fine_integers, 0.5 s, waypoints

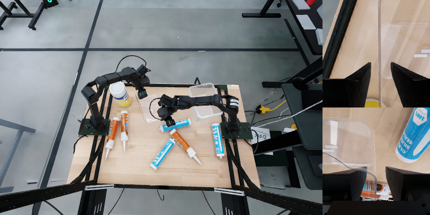R 60 30 79, -19 55 -82, -93 -37 -4, 30. L 262 168 88, 3 -24 -97, -93 -36 6, 30. Camera -264 12 1013, 40 2 -92, 2 -100 -1
5985,3038,7885,-22361,14888,6812,2964,26158,16809,8814,24385,-16496,2382,2973

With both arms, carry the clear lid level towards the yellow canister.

6121,2848,8937,-22281,14797,6861,3044,26187,17045,9569,24445,-16488,2418,3078
